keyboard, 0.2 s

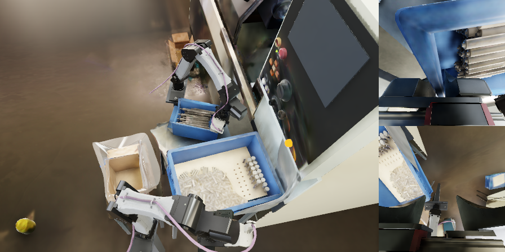R 76 913 153, 45 89 -7, -12 -1 -99, 87. L 154 1175 771, -18 98 -12, -94 -14 33, 17. Camera 1223, 0 85 53, 100 0 0

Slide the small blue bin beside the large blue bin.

L> f2 s5 e2 j2 x17
